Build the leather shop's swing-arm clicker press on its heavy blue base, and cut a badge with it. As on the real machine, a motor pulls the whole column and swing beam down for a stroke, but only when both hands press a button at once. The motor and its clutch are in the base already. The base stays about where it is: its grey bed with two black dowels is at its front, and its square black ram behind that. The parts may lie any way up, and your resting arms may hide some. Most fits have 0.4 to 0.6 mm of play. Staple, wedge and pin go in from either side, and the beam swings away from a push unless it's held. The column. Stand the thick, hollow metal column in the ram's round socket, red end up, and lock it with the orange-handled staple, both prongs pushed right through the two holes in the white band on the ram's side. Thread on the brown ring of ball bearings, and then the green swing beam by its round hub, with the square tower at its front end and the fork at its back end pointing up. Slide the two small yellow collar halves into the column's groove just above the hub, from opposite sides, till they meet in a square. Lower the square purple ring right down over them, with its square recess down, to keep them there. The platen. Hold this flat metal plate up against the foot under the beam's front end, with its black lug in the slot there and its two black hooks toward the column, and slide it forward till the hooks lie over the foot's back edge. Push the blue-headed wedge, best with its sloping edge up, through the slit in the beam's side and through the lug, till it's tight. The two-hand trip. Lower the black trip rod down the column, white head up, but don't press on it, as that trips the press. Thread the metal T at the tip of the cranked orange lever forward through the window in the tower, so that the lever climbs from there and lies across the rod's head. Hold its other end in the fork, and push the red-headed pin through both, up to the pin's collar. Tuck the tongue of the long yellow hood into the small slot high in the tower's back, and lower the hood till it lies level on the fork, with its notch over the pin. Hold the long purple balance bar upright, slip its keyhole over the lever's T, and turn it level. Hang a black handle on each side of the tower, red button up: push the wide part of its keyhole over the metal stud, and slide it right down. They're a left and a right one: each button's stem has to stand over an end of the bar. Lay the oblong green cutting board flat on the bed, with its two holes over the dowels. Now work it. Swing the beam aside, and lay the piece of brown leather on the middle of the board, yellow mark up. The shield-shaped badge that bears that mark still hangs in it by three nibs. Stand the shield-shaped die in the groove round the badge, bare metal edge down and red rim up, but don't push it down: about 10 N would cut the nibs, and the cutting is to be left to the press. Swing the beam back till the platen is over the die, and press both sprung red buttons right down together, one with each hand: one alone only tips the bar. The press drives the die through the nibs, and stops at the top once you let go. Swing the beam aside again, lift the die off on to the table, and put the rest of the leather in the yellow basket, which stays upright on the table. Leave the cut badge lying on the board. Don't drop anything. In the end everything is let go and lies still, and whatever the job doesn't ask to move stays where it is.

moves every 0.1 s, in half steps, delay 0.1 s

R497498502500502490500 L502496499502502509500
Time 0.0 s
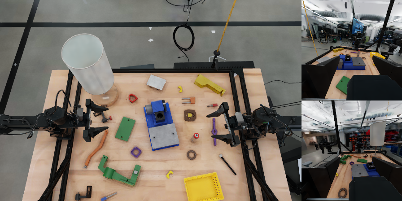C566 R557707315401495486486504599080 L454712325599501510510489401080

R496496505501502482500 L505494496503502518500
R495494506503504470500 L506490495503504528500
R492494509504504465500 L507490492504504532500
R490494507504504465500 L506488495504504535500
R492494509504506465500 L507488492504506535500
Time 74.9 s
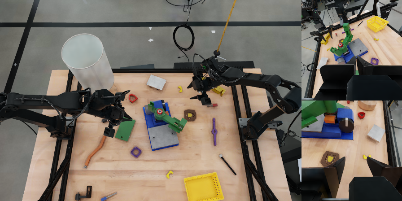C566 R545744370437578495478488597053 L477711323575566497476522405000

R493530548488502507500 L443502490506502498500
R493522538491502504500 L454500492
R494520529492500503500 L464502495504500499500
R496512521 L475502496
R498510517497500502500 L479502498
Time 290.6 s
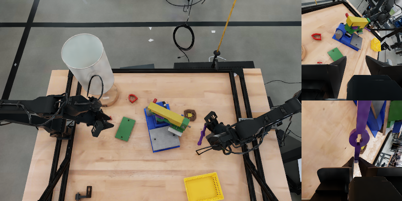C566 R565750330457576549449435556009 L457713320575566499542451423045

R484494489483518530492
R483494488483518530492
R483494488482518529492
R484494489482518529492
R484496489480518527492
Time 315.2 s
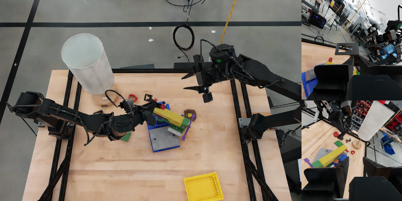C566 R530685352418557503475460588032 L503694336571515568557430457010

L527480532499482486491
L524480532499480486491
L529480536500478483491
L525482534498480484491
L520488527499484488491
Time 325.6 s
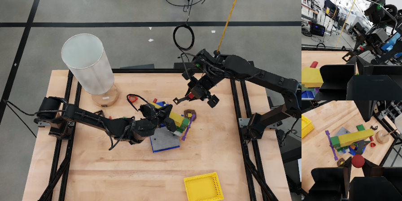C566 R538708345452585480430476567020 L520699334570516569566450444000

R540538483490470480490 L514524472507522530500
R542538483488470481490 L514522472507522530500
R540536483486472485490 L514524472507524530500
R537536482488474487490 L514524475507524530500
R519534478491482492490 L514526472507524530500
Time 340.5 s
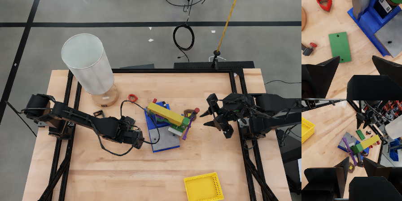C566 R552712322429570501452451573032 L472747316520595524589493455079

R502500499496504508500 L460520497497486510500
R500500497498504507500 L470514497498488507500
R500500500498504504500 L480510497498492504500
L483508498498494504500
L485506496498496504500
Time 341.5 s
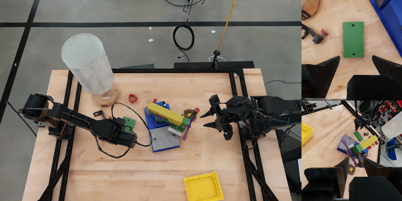C566 R552712322425566501457450575032 L461752315509597524594500467079

L492504499498496501500
L493504498
hold
hold
hold
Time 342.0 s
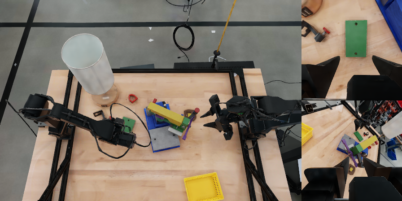C566 R552712322425566501457450575032 L459753315507597524595501469079

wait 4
L504516505
L504528509
L503526508
L502522506
L504520505
L502518503
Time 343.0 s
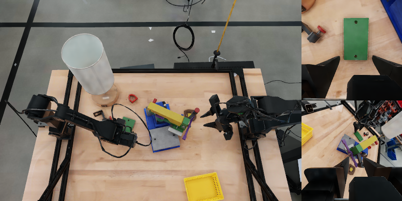C566 R552712322425566501457450575032 L460758316507597524595500470079

L502514503
L500510503
L501510502
L500510503
L500510503
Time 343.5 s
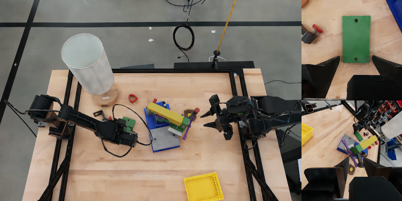C566 R552712322425566501457450575032 L461761317507597524595500470079

L500510503
L501508502
L500504500
hold
hold
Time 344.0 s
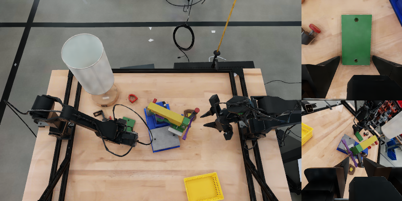C566 R552712322425566501457450575032 L461763318507597524595500470079

hold
L500502500500500500460
L500500500502500499460
L500500500500500500460
L500500500500500500460
L500500500500500500460
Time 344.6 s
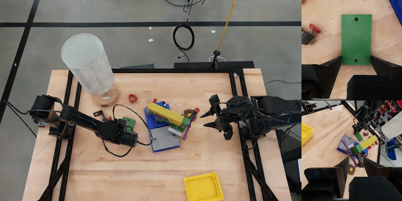C566 R552712322425566501457450575032 L461763318508597524595500469068

hold
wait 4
L500480500
L500460500
L517442492499514498490
L531436484497528500490
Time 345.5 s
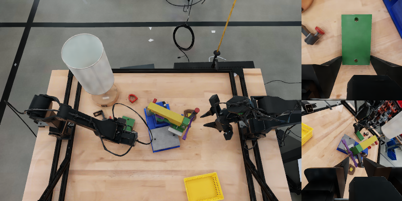C566 R552712322425566501457450575032 L461758317507597524595500469068

L543440478498538501490
L546450478497540502490
L548460477498540501490
L546464478498540501490
L548470477500542500490
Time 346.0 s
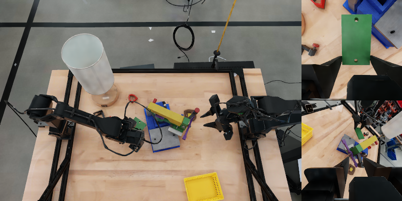C566 R552712322425566501457450575032 L472745313513598518580500440068

L548478477499542498490
L548488477500542497490
L546494475500540497490
L548502477500540497490
L548508477500540497490
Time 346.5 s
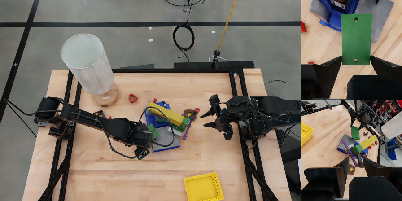C566 R552712322425566501457450575032 L484742307519597512554500416068

L551514482502540496490
L556514485504540495490
L552510503502530496490
L544508519502516499490
L535506524502508499490
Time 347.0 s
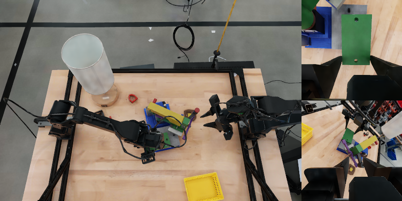C566 R552712322425566501457450575032 L496746305524597506526500403068

L526502515
L520500513
L515500514499502498490
L512500513
L511502512
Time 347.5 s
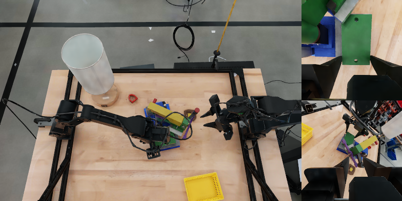C566 R552712322425566501457450575032 L502747310524597506524500403068

L510498507
L508500507
L506500508
L508500507
L508498507
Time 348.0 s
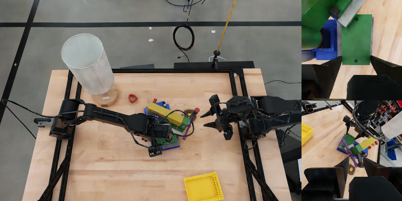C566 R552712322425566501457450575032 L504748312524597506524500403068

L505498504
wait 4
L500504500
L500510500
L498512501500502500490
L500512500
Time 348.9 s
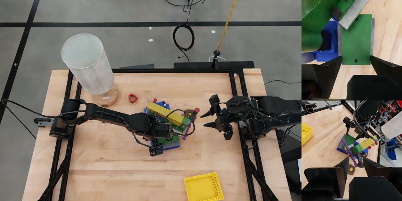C566 R552712322425566501457450575032 L504749313524597506523500403068

L502510499
L500510500
L500508500
L500508500
L500510500
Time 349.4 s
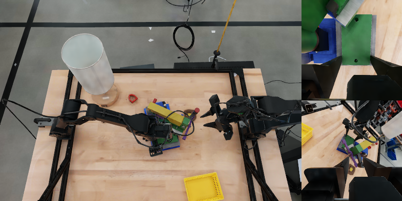C566 R552712322425566501457450575032 L504751313524597505522500403068

L500508500
hold
hold
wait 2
L500502500501500502514
L500500500501500502512
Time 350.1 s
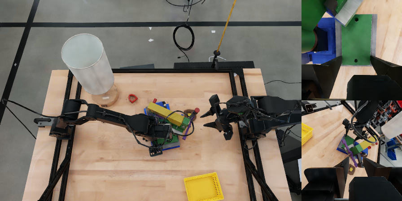C566 R552712322425566501457450575032 L504752313525597505522500403068

L500502500500500500511
hold
hold
hold
hold
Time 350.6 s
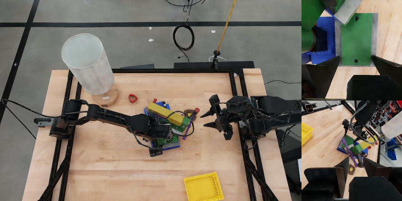C566 R552712322425566501457450575032 L504752313524597506522500403079

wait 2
L498484497
L493472498
L489458498
L486450498
L490466497
L497488500
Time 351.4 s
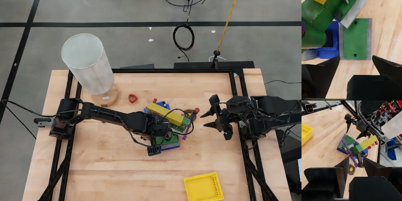C566 R552712322425566501457450575032 L502744312524597505522500402079

hold
hold
hold
L506472498503498498460
L512442499505494496460
L529420506508490484460
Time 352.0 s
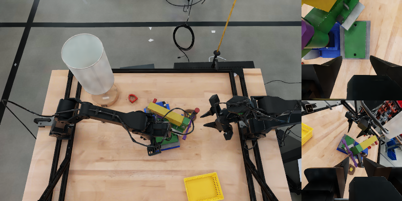C566 R552712322425566501457450575032 L503740312525597507523501403057

L539416516511486474460
L548428524512484469465
L548444527510484467482
L544460525507484470500
L541464525506486471500
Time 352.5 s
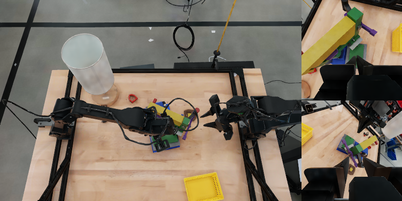C566 R552712322425566501457450575032 L513723317544588519535503406000

L531480522504490479500
L524494515502492486500
L517498510501494492500
L509500506
L507504502
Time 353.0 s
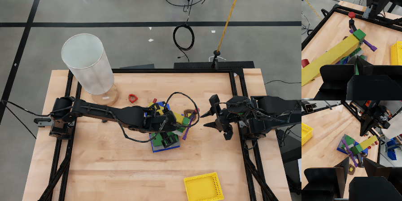C566 R552712322425566501457450575032 L520720321554580525542500409000

L505508504
L507508502
L507508502
L507506502
L507506502
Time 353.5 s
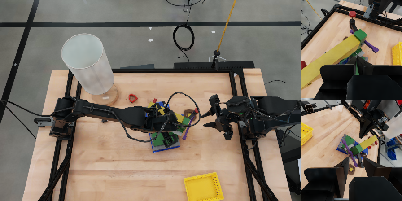C566 R552712322425566501457450575032 L521722322554580526543500410000

L506502501
hold
hold
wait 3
L503500508
L506496515500502497500
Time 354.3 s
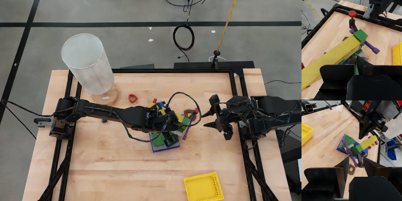C566 R552712322425566501457450575032 L522723322555580526543500410000

L509498518
L509498518
L513498520500498500500
L518500524500494500500
L518500531500492500500
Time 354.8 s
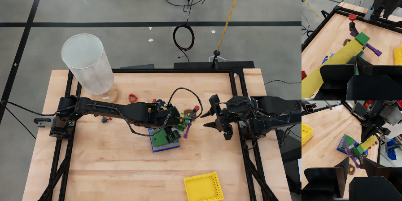C566 R552712322425566501457450575032 L525722326555579526542500409000

L518498534500492500500
L513498530
L508500527500496500500
L504500519500496500500
L504500515
